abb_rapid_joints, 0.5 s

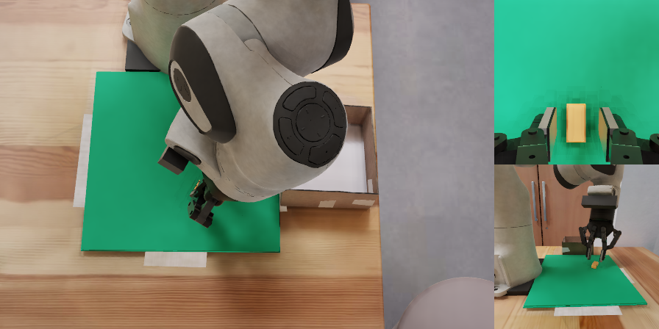R joints -17 -9 38 -173 -17 150 106, 233 41 39, -15 -31 -94, -91 42 0, 31. Camera 517 98 896, -34 -1 -94, -3 100 0
MoveAbsJ [-17.4,-9.4,38.4,-173.4,-17.4,150.5,106.2], vmax, fine, tool0;
g_MoveTo 31.0;

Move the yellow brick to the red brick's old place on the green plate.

MoveAbsJ [-22.4,-3.9,40.2,-172.0,-27.5,152.3,113.8], vmax, fine, tool0;
g_MoveTo 0.1;
